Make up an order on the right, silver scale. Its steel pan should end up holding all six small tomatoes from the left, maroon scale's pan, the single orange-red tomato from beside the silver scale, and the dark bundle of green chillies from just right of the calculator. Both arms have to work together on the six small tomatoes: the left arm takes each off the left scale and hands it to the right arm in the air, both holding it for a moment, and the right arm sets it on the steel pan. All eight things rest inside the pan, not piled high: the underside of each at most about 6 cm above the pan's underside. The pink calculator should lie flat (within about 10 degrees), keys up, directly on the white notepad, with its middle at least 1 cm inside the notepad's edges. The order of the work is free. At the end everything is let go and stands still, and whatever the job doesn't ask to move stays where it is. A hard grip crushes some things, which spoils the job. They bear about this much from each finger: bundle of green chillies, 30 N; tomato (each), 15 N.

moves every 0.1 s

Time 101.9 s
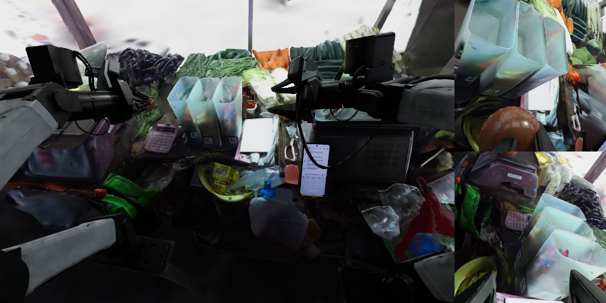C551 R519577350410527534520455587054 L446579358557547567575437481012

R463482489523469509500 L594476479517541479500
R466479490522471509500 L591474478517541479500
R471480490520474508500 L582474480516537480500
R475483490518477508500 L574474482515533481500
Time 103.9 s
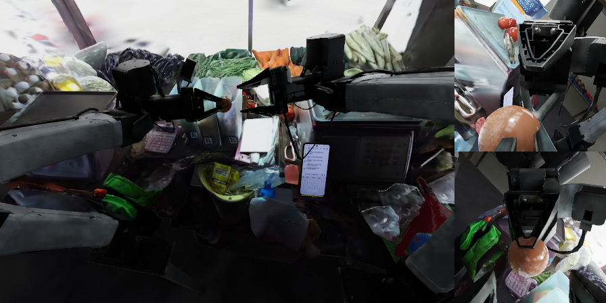C551 R501572346401510495490430571054 L493574346598509515517429432011

L500497501
L500498502
L500498501
hold
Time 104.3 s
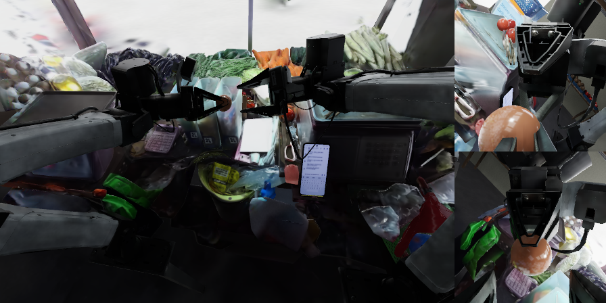C551 R501572346401510495490430571054 L494573346599509515517429431011

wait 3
R491501500
R482502498
R475502498
R474500499
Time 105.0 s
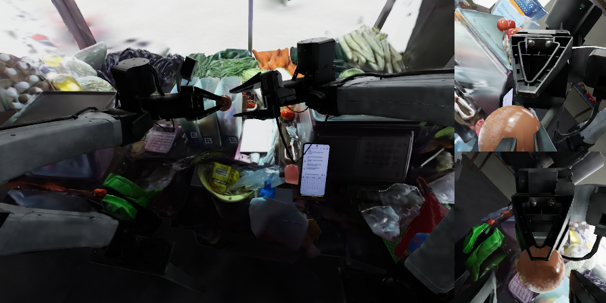C551 R496573344401510492487431571054 L494573346599509515517429431011

R481498503500503500495
R487496505501503501495
R493496506501503501495
R496497505500503501495
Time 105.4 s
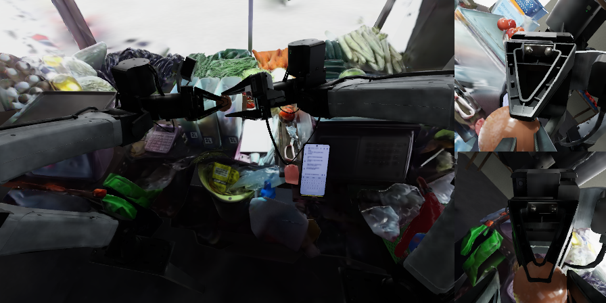C551 R492574345401510493488430571047 L494573346599509515517429432011

R497497504
R498496503
R498497502
R499498502
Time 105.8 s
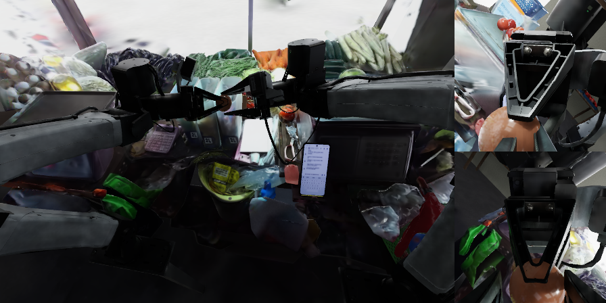C551 R492573345401510494489431571045 L494573346599509515517429432011

R499498502
hold
hold
R500500500500500500495
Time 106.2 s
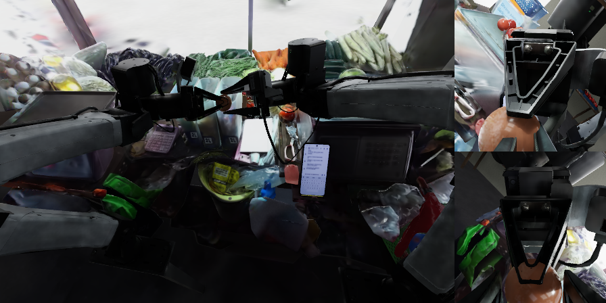C551 R491573346401509495490431571045 L494573346598509515517429432011

R500500499500500500495
R500500499500500500495
R500500500500500500495
R500500500501500500495
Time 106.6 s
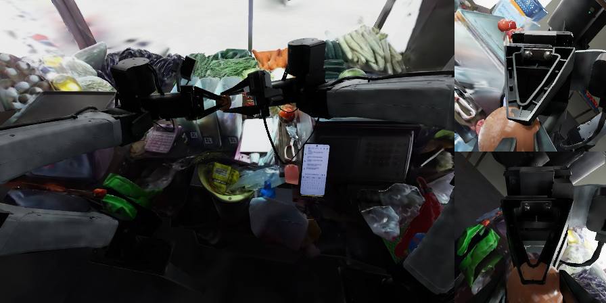C551 R491573346401509495490431571037 L493572346598509515517429432011

R500500500501500500495
R500500500501500500495
L500502499
L500502499
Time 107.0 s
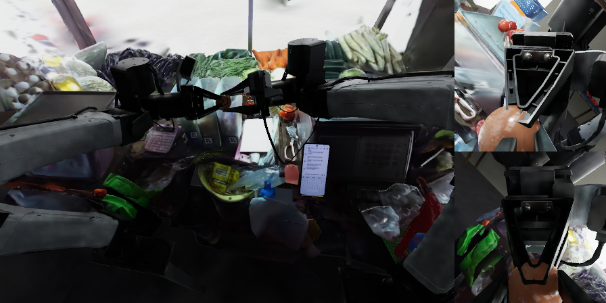C551 R491573346401509495490431571035 L493572346598509516517429431011

hold
R500500500501500500508 L500502499
L500502499
L500502499
L500502500
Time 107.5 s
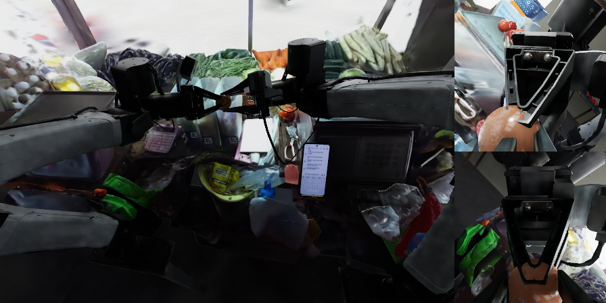C551 R491573346401509495490430571035 L493572346598509516517429431011

hold
hold
hold
hold
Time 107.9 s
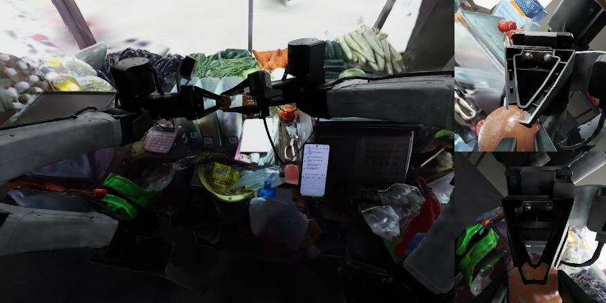C551 R491573346401509495490430571035 L493572346598509516517429431011

hold
hold
hold
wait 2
L500501500500500501525
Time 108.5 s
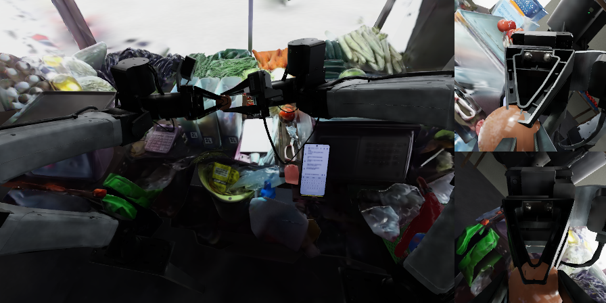C551 R491573346401510495490430571035 L494572346599509515516429431017

L500501500500500501525
L500501501500499501513
L500500502
L500500502
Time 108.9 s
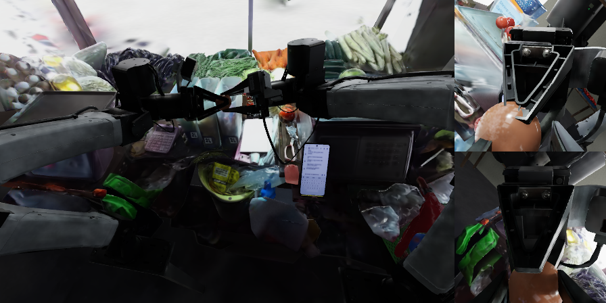C551 R491573346401510495490430571035 L494573345599509513516429432036

L500499502
R509499500 L489498501
R518498501 L479497499
R536497502498502499500 L461495495501498501500
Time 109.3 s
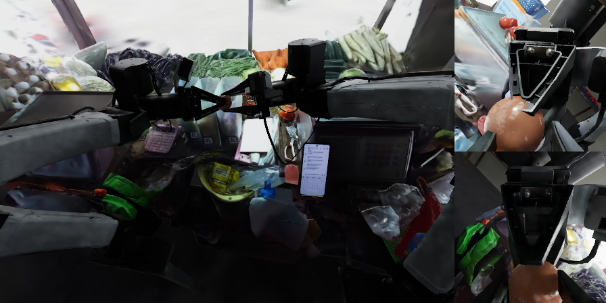C551 R493574346401510496490430571035 L490573346598510516518429432036

R553495502496505498500 L447495492501498502500
R565490502490517496500 L447501492499496507500
R566487501485526495500 L455507493498496511500
R561490501480533493500 L457512501497490519505
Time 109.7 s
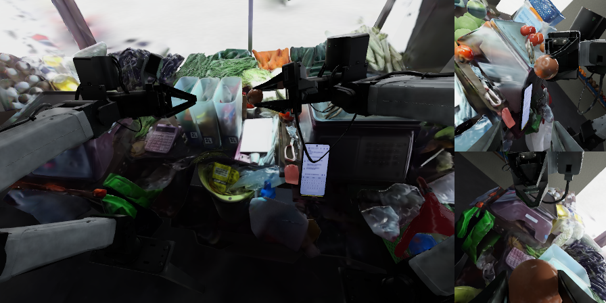C551 R512571348402514514502437578035 L473571348595517526530433432036

R557495506476538492500 L452519506497483526505
R557502511472542491500 L442527513495475534507
R559508513470544491500 L435535518494470540500
R562512513470545489500 L428542525492467544506
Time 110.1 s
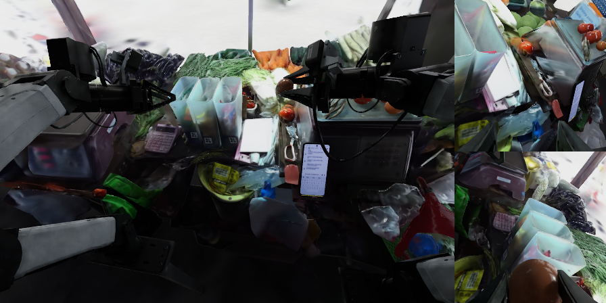C551 R529568350416528546529453583035 L456575355576543549565449444045

R565513513470545487500 L423547532491466547500
R566510512472544483500 L422555541488468545500
R568508509473543480500 L422558547486470542500
R568511505474541475500 L432558550485477534500
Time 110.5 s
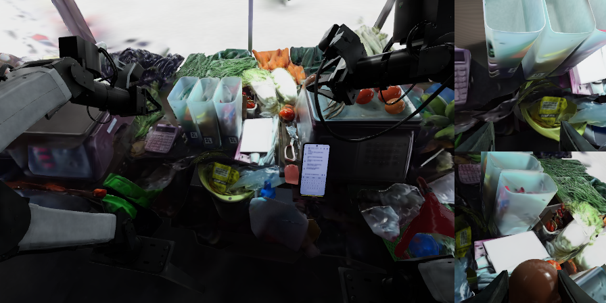C551 R546568354446553565556465575035 L436592367536575556593477472048

R569518503473540472500 L442554551486483528500
R569526501471537468500 L454548552488489521500
R568529497471535465500 L462545552490492516500
R565525494473531465500 L468544553492494512500
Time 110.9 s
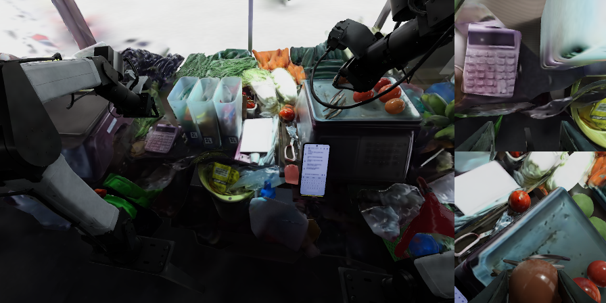C551 R565572358489579560569462562035 L425610384514589544598493483048

R560521491475527465500 L471544554493495510500
R553516489478523468500 L476544556495496507500
R548512489480520470500 L480543557497496505500
R541508488484517475500 L484538550499497503500
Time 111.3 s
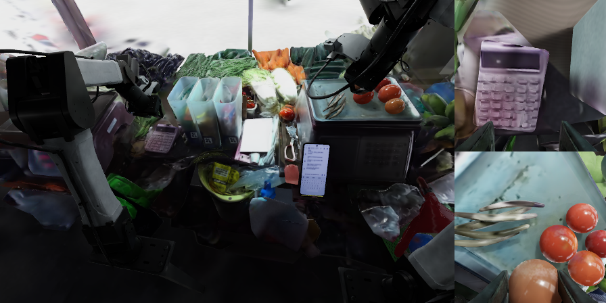C551 R578577359524588541569455556035 L420626402507592538599499485048

R535504489487514479500 L487532544501497502500
R528502489489512483500 L489523532501497501500
R523500492492510486500 L490516525
R517500493494507490500 L492509514
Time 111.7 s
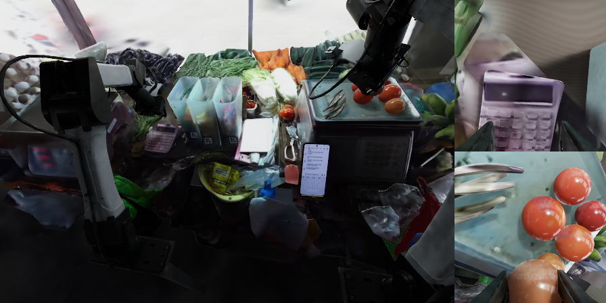C551 R585578358541586530567450554035 L418633413506592539599500486048

R511500492496504493500 L493506506
R508498494497503495500 L493504501
R506498496498502496500 L494504501
R505498497499502497500 L493504501
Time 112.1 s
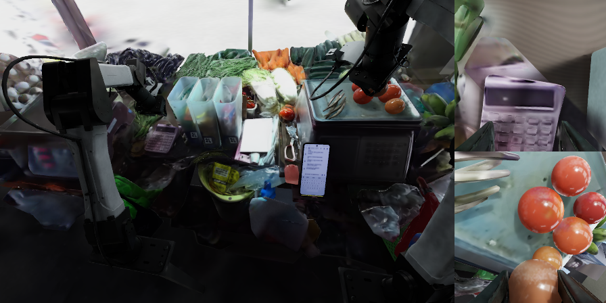C551 R586578357544586528567449554035 L418633414506592540599500486048

R505499497499502497500 L493504500
R503499498 L494504500
R502500499 L496504500
L498503500
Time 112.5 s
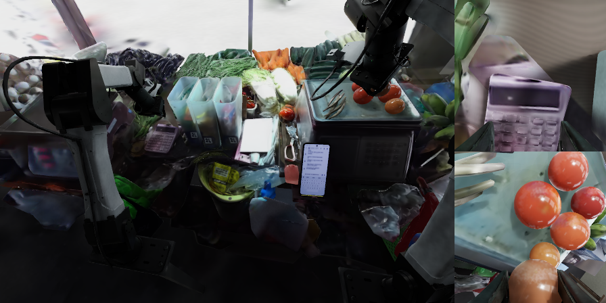C551 R587578356546585526566448553035 L417634414505592539599500487048

hold
hold
hold
hold
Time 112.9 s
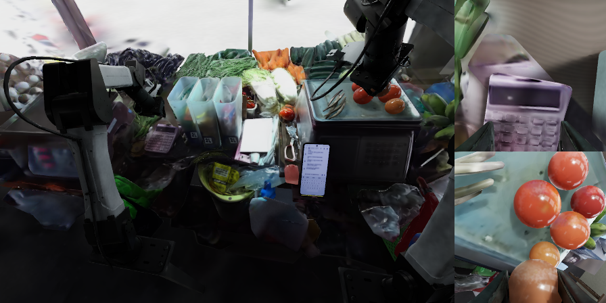C551 R587578356546585526566447553035 L417635414505592539599500488048

R503509501498500501500 L502503509
R505519502495500501500 L503506518
R508529502492500501500 L506512529500501500506
R508536502490499501500 L509518532498501500506
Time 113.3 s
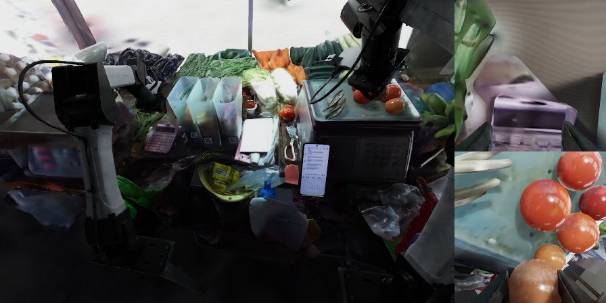C551 R588582356547585522566449555035 L416636422505591542599500489052

R510535503491499502500 L510521531497501500505
R509531503493499502500 L512522527496501500500
R506524503495498503500 L514526519495501500500
R504520503495498503500 L514529515495501500500
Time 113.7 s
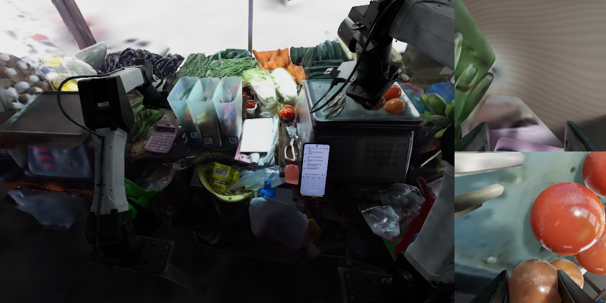C551 R590590357547587517566453558035 L417642435504590543599501489055

R502515502496498503500 L512533505495501500500
R502513501497499502500 L510534499495501500500
R501509499497499502500 L508532494495501500500
R501508498497499502500 L508529496497501500500
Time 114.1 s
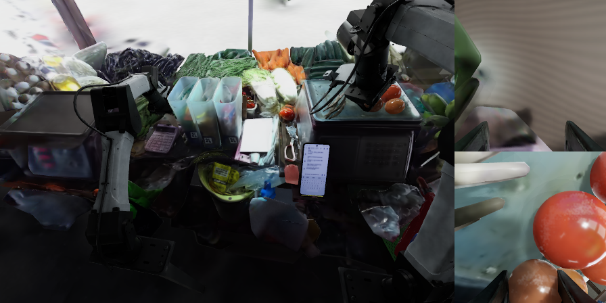C551 R591592358547587516566453559035 L417651435504592540599500489055

R501507498497499502514 L507526492
R502507498497499502512 L506525487
R502507498497499502506 L505518480
R501507498498499502500 L503498483501502500500
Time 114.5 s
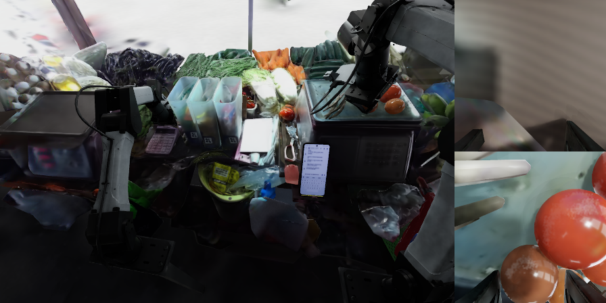C551 R591592358547587516566454559047 L417664430504593535599500490055

R497496497501499502500 L501481486503502500500
R492484497506499501500 L501479485503502500500
R477462500514499503500 L501481483503502500500
R465442501522499505500 L500483481502502500500
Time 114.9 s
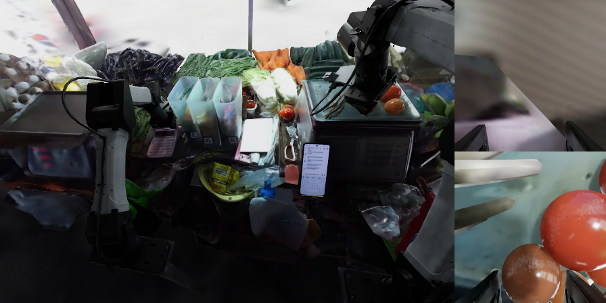C551 R590593357546588515566455560047 L418663424504594535599500489055

R440441513526498512512 L498485480
R425449523526498519512 L497486480
R416468530522497524517 L497486479501502500500
R414485534517497525511 L498487478
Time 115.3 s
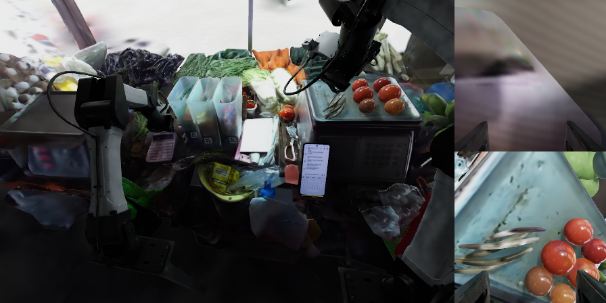C551 R570577364532586541569449552063 L416662417503594534599500490055

R415510538512495519511 L499487482500503500500
R417522542511493512506 L500488484
R430538541508491500500 L501489490
R442546541508491491500 L502489492
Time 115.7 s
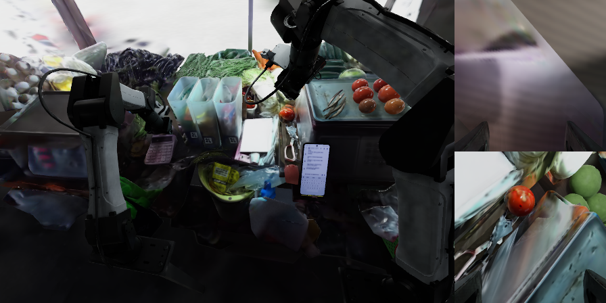C551 R542589376519586547568454557074 L415661413503594534599501490055

R465548538505492486500 L502477497501502499500
R482545535503493485500 L503465500502502499500
R499536530501495488500 L503446495507505501505
R509528526500497490500 L503432491511508502505
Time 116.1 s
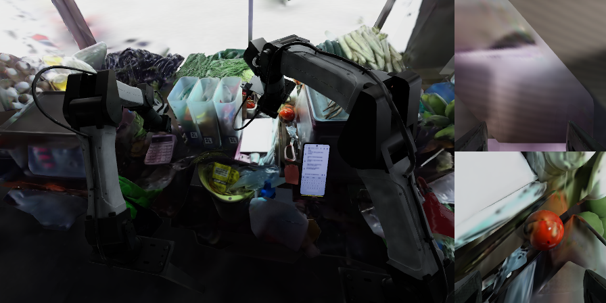C551 R535610384527586544555449566074 L415655412503593536599501489058

R517522522498499493500 L503439476514512505510
R521521520497500494500 L503456467515515506508
R520519515496500495500 L502476456515518508512
R516516509495500495500 L502483455516520510508
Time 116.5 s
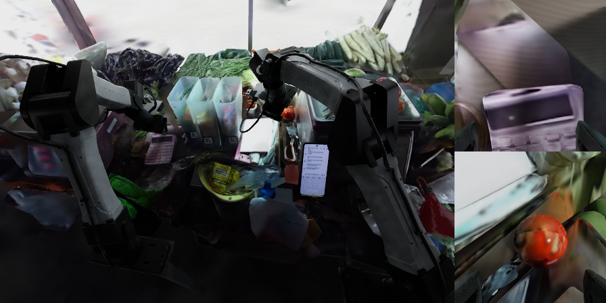C551 R541619389531586540553450568074 L415644398502589545597508478073

R507507505498499497500 L500482458520524515511
R502499502 L499477463524528519507
R500495500 L496479467527535526507
R500494500 L493483470529541532500
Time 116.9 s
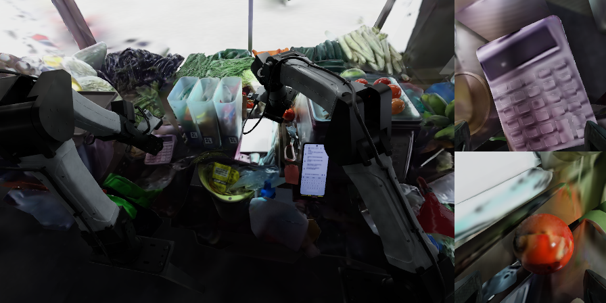C551 R543622390532587538551451570074 L413643380501582557586529457084

R500493500 L490489476529545539500
R499492501 L490491481529548543500
R499490502 L491491489530550546500
R499489502 L492492491531551548500
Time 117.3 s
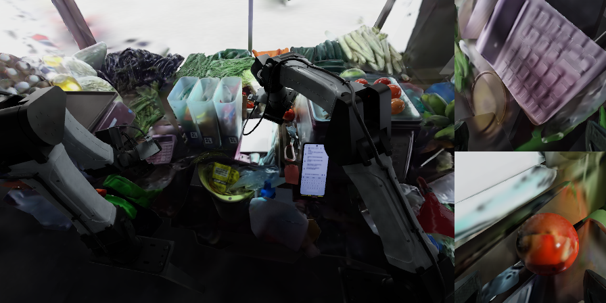C551 R543623389533587537551451571074 L408647369501569572547564439084

R499489502 L496501496527546543500
R500489502 L501504500525541539500
R500490501 L506503511521530528500
R500493501 L509505516517521519500
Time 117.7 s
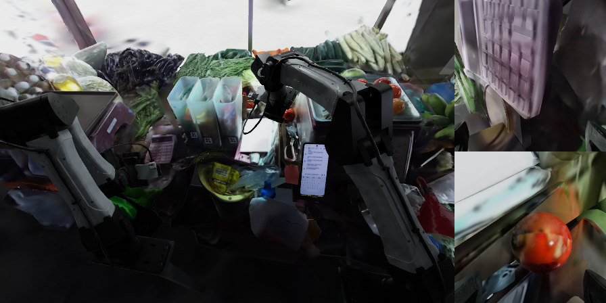C551 R543621390533586538551450570074 L405657366506560580506580440084

R500495501 L508496515514514511500
R500498501 L506489512511509507500
L507485506508507504500
L510490502505506502500
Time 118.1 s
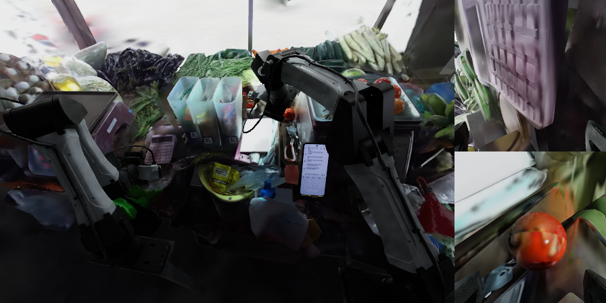C551 R543620390533586539551449569074 L405656370507553584496585447084

L510493500503505501500
L509494499502504500500
R500502499 L508497497501503499500
R500502499 L507498497
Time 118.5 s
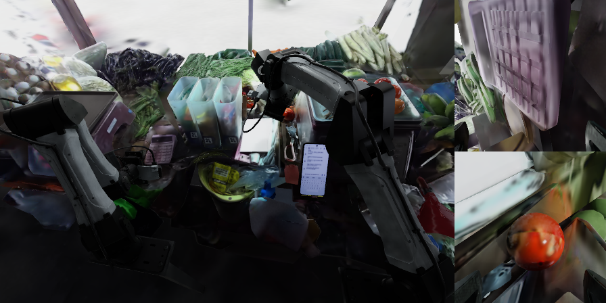C551 R543619390532586540551449569074 L406655370509552585495586449084

R500502499 L504497499
R501503499 L502498500
R500503499 L501498501
R500504499
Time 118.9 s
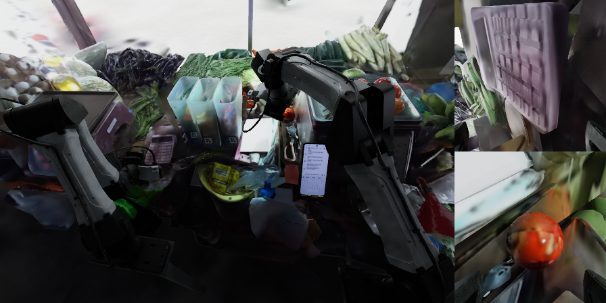C551 R543619390532586540551449569074 L407655369510551585494586449084

R500504499
R501504499
R501504499
R500504499
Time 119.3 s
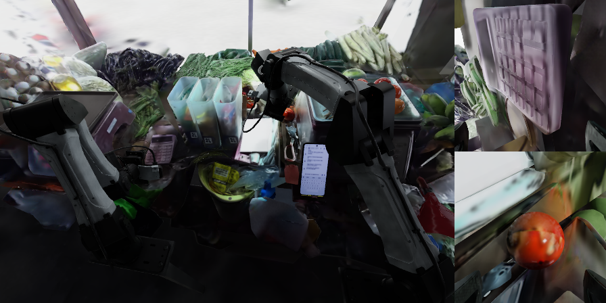C551 R543619390532586539551449569074 L407655370510551585494586449084

R500503499
hold
hold
hold
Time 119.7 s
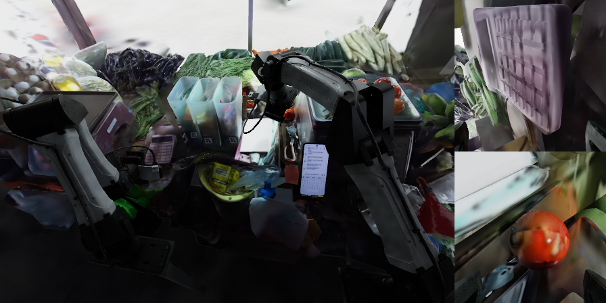C551 R543620390533586538551450570074 L407655370510551585494586449084

R499498502
R499498501
hold
R501503503 L501503505
R504507506501500499500 L503505509
R506513509502500498500 L505507515
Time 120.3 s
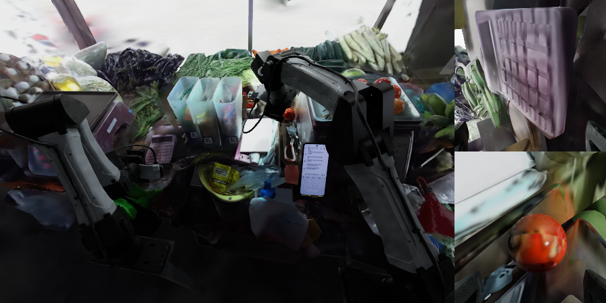C551 R543621391532586540551449569074 L408654371510550586493586450084

R508519510502501497500 L504510516499498500500
R511522512502501497500 L503515514498497500500
R512521514503501497500 L501516512498497499500
R512523514502501496500 L499516511498497499500
